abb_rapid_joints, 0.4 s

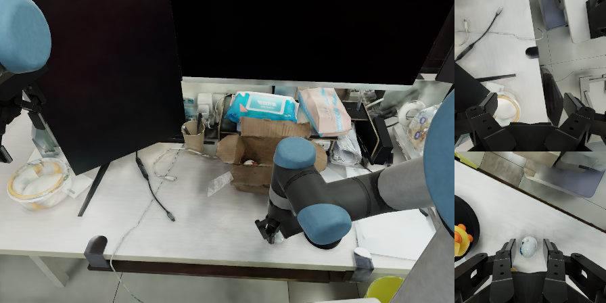R joints -167 -85 143 -148 -90 173, 303 -99 31, 0 -1 -100, -33 94 -1, 37. L joints -187 -115 111 -86 -90 99, 325 400 346, 0 1 -100, -96 27 0, 85. Camera -109 49 720, 72 -3 -69, -4 -100 0
T_ROB_R: MoveAbsJ [-167.4,-85.2,143.5,-148.1,-90.4,173.3], vmax, fine, tool0;
T_ROB_R: g_MoveTo 36.5;
T_ROB_L: MoveAbsJ [-187.1,-114.9,111.4,-86.4,-89.7,98.7], vmax, fine, tool0;
T_ROB_L: g_MoveTo 84.9;

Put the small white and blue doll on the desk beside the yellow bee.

T_ROB_R: MoveAbsJ [-167.4,-89.2,142.4,-143.2,-90.2,173.4], vmax, fine, tool0;
T_ROB_R: g_MoveTo 36.6;
T_ROB_L: g_MoveTo 85.0;
